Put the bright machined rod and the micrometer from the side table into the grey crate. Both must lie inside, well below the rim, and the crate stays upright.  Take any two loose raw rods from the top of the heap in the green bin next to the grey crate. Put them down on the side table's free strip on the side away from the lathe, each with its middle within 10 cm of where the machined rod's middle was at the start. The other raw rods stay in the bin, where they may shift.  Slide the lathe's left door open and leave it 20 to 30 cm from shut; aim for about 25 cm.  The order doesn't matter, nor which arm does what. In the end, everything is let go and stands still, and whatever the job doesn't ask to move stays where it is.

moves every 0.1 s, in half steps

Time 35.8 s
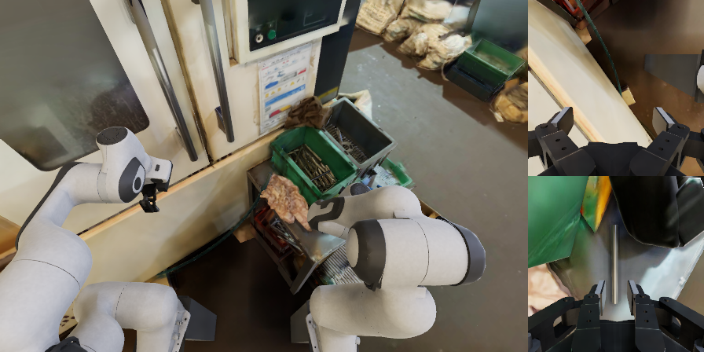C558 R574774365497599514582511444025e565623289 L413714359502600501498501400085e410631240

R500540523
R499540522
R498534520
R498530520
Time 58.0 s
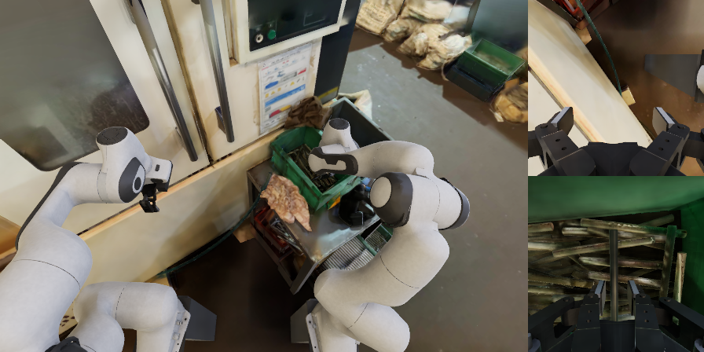C558 R567771419498600499549501413025e588642321 L413714359502600501498501400085e410631240

R509506511
R509504511
R509504511
R509504511
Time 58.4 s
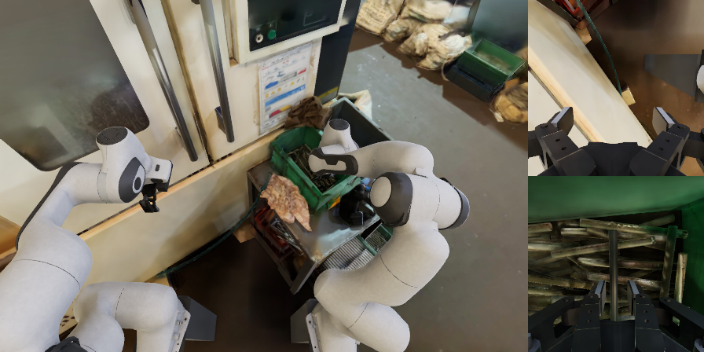C558 R568771419498600499549501413025e588643322 L413714359502600501498501400085e410631240

R507502512
R507502512
R507502512
R509502511
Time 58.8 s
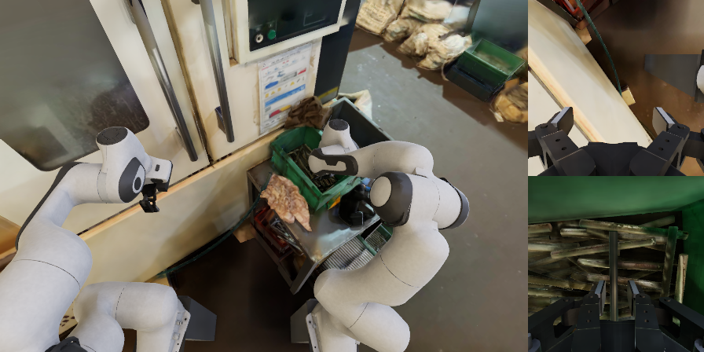C558 R568772419499600500549500413025e588643322 L413714359502600501498501400085e410631240

R506502510
R505502509
R501502506
hold
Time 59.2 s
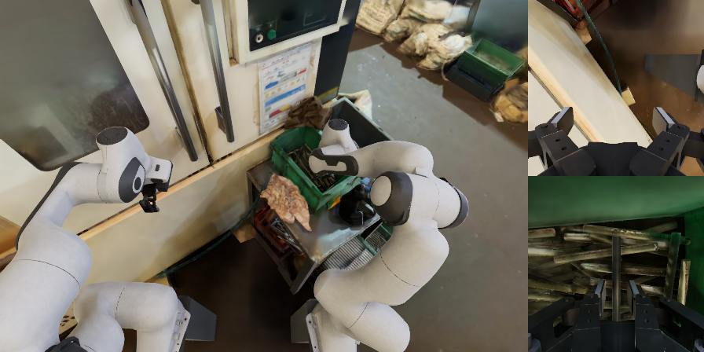C558 R568772420500600500550501413025e589644323 L413714359502600501498501400085e410631240

R500502500
R502500499500500500475
R501500497500500500475
R501500497500500500476
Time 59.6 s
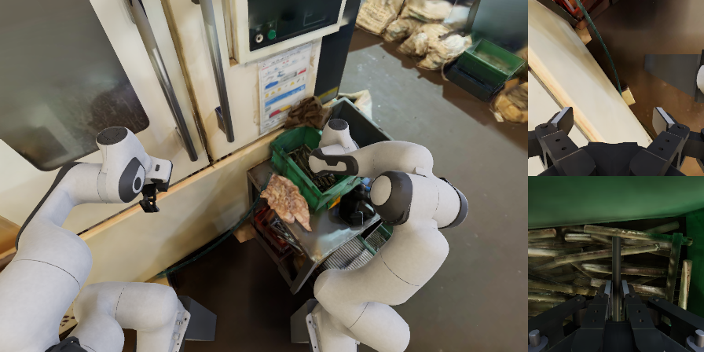C558 R568772420499600500550501413009e589644323 L413714359502600501498501400085e410631240

R501500497500500500491
R501500497500500500491
R501500497500500500491
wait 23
R504470488
R510440478500498500491
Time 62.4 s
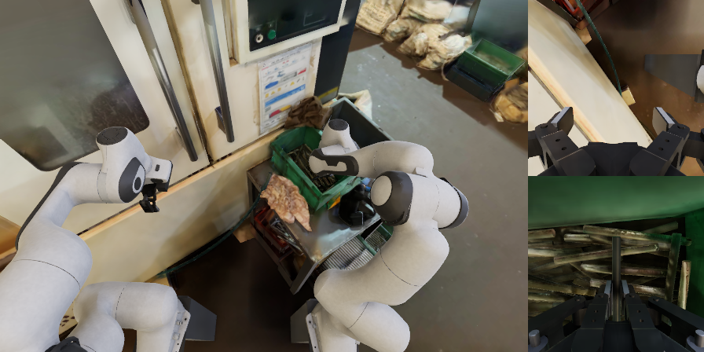C558 R569772420499600501550501413009e589643322 L413714359502600501498501400085e410631240

R515396463500496500491
R519358454500494500491
R520334437499490498491
R514370445498492497491
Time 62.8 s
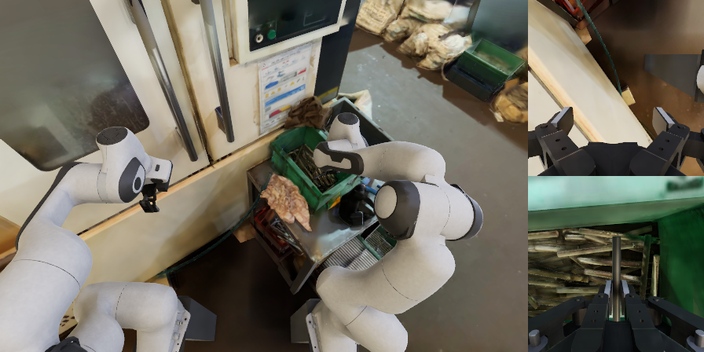C558 R572756415499600502550502414009e585635311 L413714359502600501498501400085e410631240

R512372435497490495491
R507382421496490498491
R505378411495490503491
R507392403496490500491
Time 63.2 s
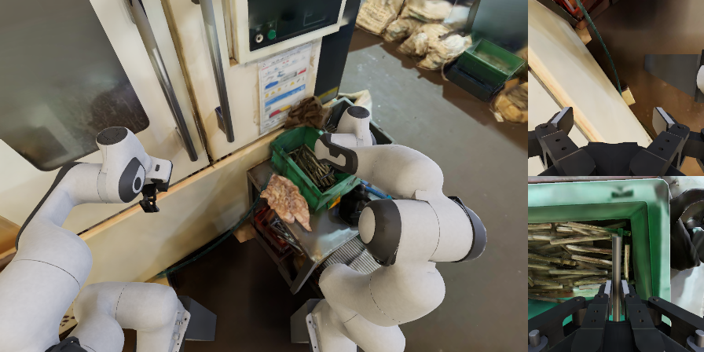C558 R575741405498600500553501415009e571626297 L413714359502600501498501400085e410631240

R505408399496490498491
R496430411498492497491
R488456409497492499491
R485474409498492504491
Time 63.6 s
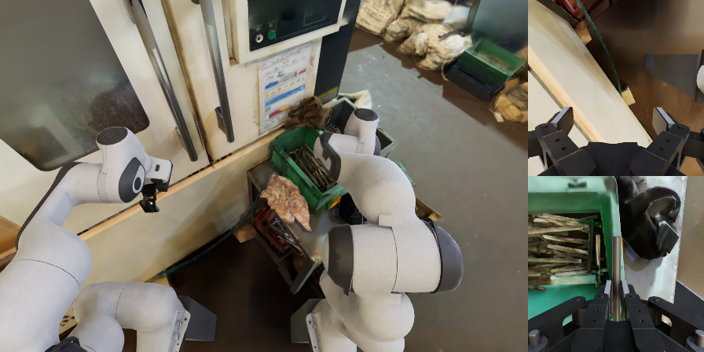C558 R578734391502600497554496416009e554624285 L413714359502600501498501400085e410631240

R480484416499492505491e432504424
R478500420500492507491e446506430
R473512423499492510491
R468522423499492510491
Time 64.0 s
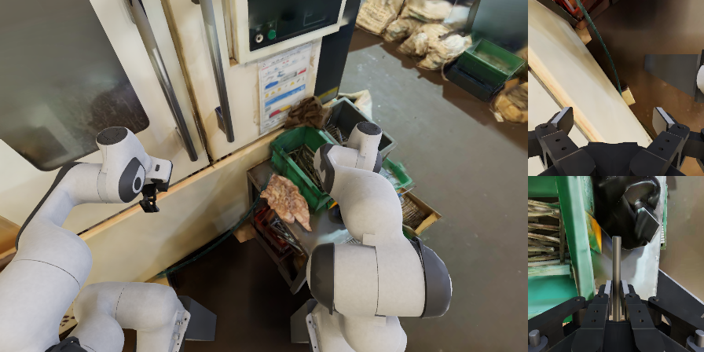C558 R579737379502600494554494416009e547624277 L413714359502600501498501400085e410631240

R472512449501492509491
R472520456505494509491
R473528463505494509491
R474540457505494509491
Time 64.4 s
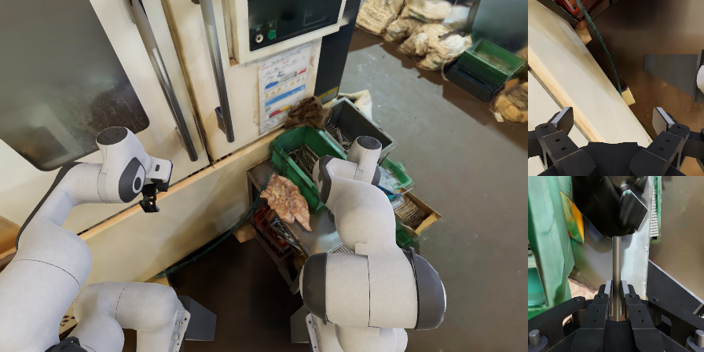C558 R578744368501599490554491416009e544625273 L413714359502600501498501400085e410631240

R475532466505492509491
R475538470507492508491
R476544475507494508491
R477554474507494508491
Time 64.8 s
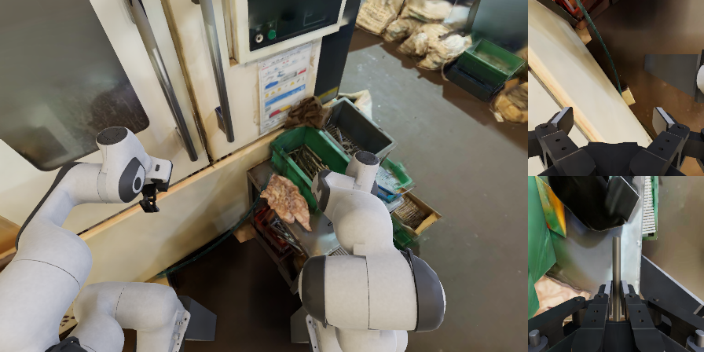C558 R579753360501599489553490416009e543625273 L413714359502600501498501400085e410631240

R475544482507494508491
R477554488508492509491
R476564495508492509491
R476578498507494512491
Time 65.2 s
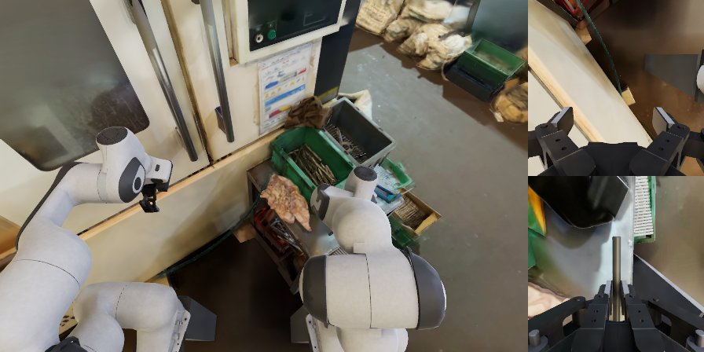C558 R580762353503600491554491416009e544624274 L413714359502600501498501400085e410631240

R473566505505494513491
R478572511505496513491
R483570519507496512491
R488568523508496509491
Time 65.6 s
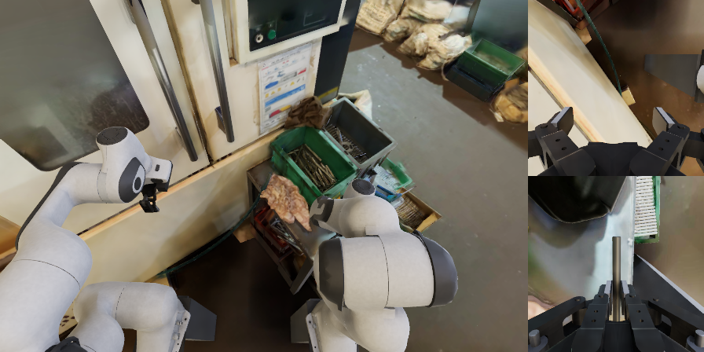C558 R581773350502600493554493416009e551623281 L413714359502600501498501400085e410631240

R489564521507494508491
R484546524505498509491
R484538528505498509491
R486530532507498508491
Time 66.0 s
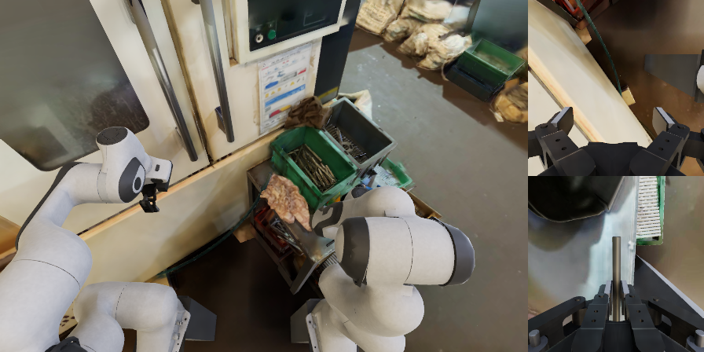C558 R581780350501600495556495417009e562624289 L413714359502600501498501400085e410631240

R489526532508498505491
R488522531509500507491
R487520529507500508491
R491520528506500506491
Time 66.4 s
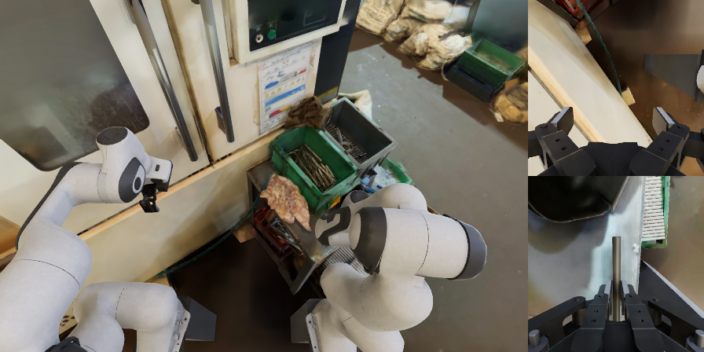C558 R581783350502600498556497418009e569624293 L413714359502600501498501400085e410631240

R496518528506500506491
R498518527506502506491
R496518528504502507491
R492512530503500505491
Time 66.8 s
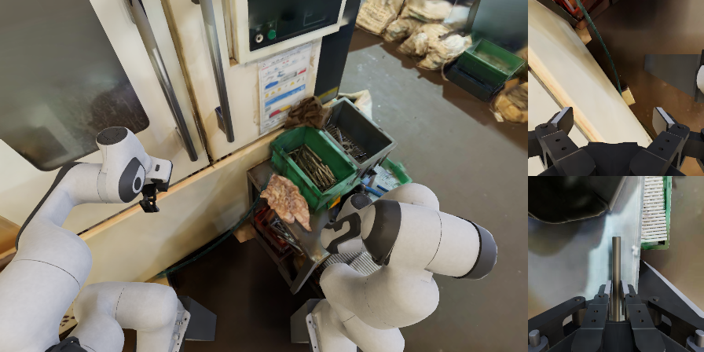C558 R582785350501600499556499417009e574625295 L413714359502600501498501400085e410631240

R493508532
R495504535
R498500536
R498500536
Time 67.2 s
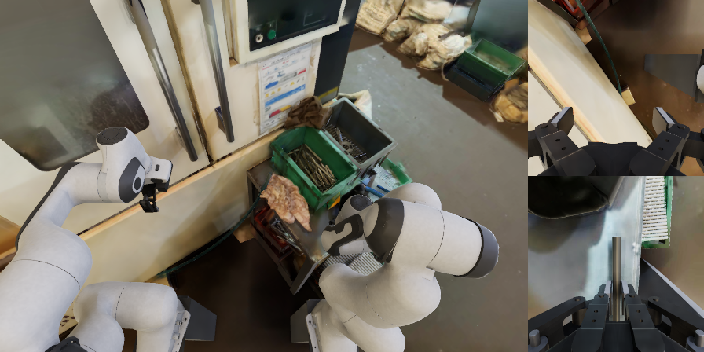C558 R581786349501600499556499417009e576626296 L413714359502600501498501400085e410631240

R498500536
R498500532
R499504522
R499504510
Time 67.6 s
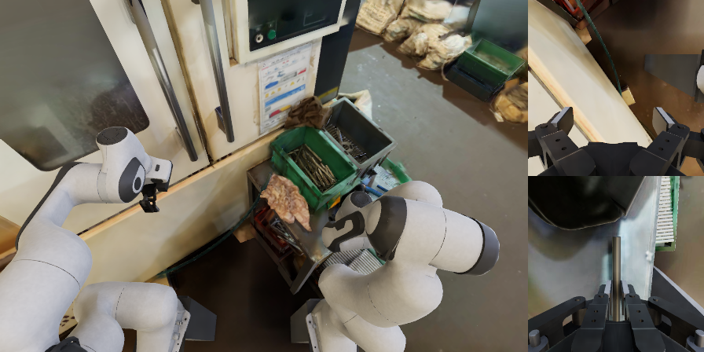C558 R581786354500600501556501417009e577627297 L413714359502600501498501400085e410631240

hold
R501502495
R503498493
R504496495
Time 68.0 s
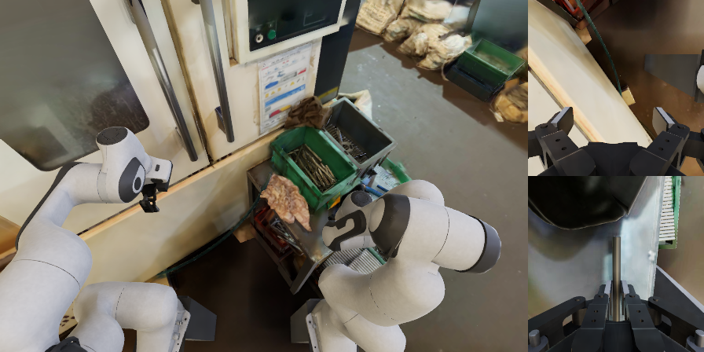C558 R580787354498600500556501417009e579627298 L413714359502600501498501400085e410631240

R504496495
R503496498
R503496498
R503496498
R503496498
R503496498
R503496498
R503496498
R503496498
R503496498
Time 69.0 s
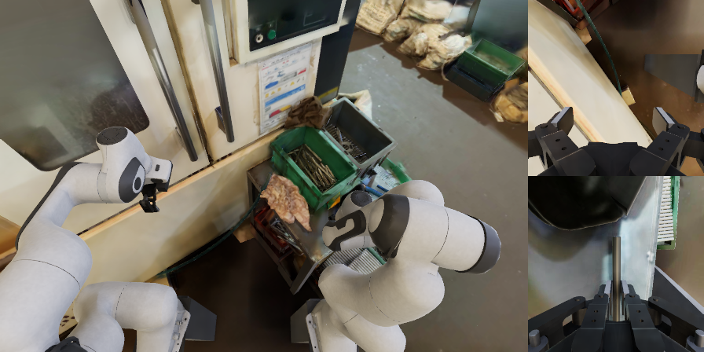C558 R581787354499600500556501417009e579627298 L413714359502600501498501400085e410631240

hold
hold
R498500497
R495500496
R495502496
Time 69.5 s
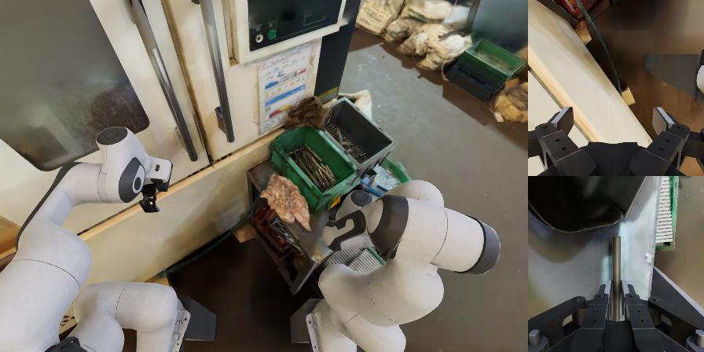C558 R581786354500600500556500417009e578627297 L413714359502600501498501400085e410631240

R496500498
hold
hold
hold
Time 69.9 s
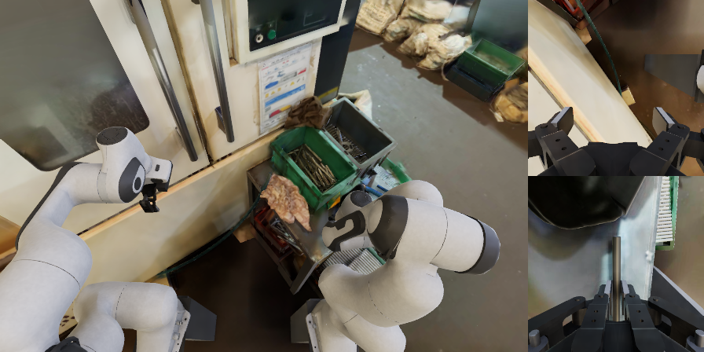C558 R581786354500600500557500418009e578627297 L413714359502600501498501400085e410631240

hold
hold
hold
R500500500501502502516
R500500500501502502516
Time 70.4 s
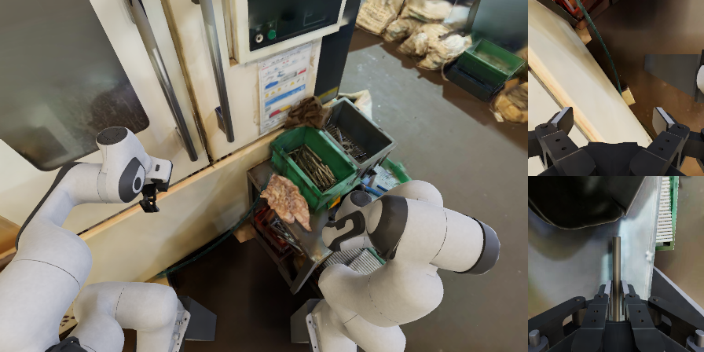C558 R581786354500600500557500418014e578627297 L413714359502600501498501400085e410631240

R500500500501502502516
R500500500501500502506
hold
hold
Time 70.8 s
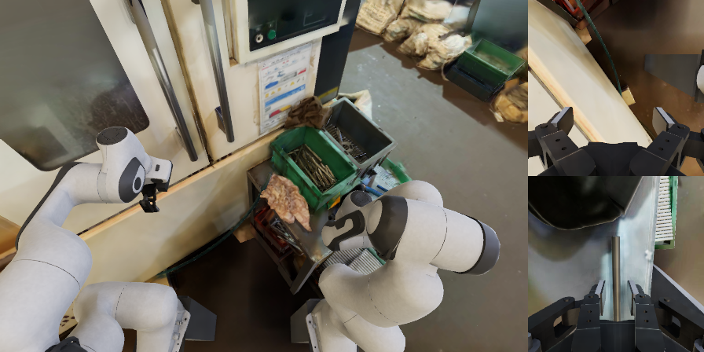C558 R581786354499600500555500417025e578627297 L413714359502600501498501400085e410631240

hold
hold
hold
hold
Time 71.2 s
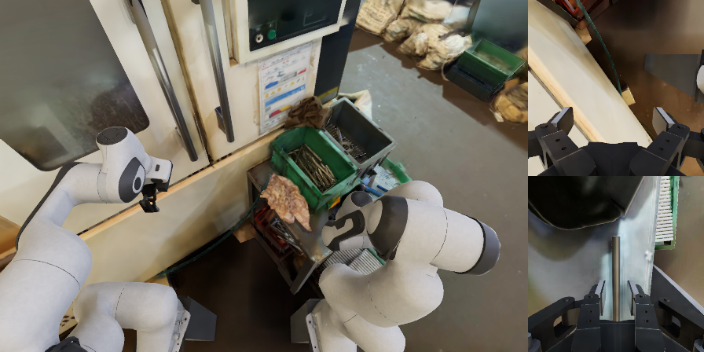C558 R581786354499600500556501417025e577627297 L413714359502600501498501400085e410631240

hold
R502478511500494500500
R502454520497488499500
R507418531496476498500
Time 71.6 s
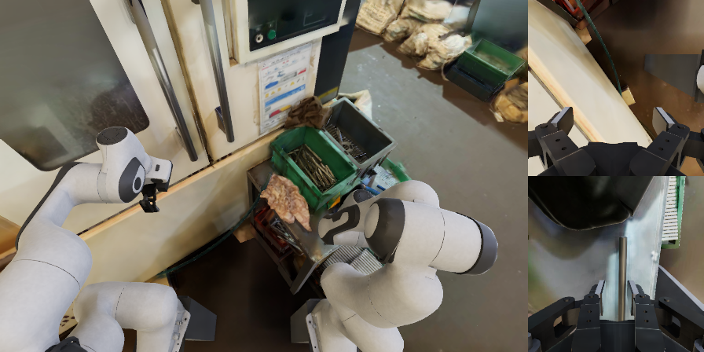C558 R580784355496600501558503419025e573626295 L413714359502600501498501400085e410631240

R513388537496468493500e325480414
R513360553497460490500e322486397
R505340571499456491500
R497334581503456493500
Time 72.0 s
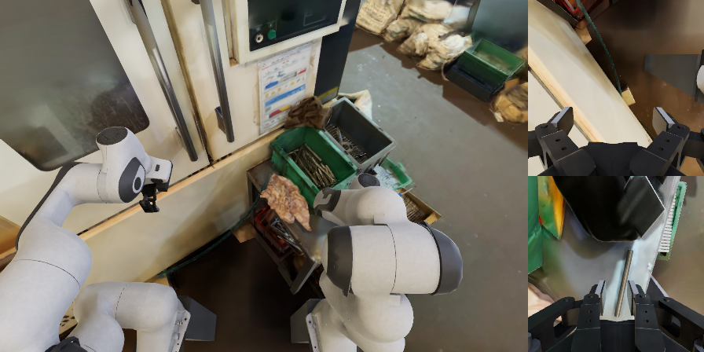C558 R582767362500600500573500431025e553624284 L413714359502600501498501400085e410631240

R493342579502456499500
R489356579501454502500
R485370581500454504500
R481388588499454503500
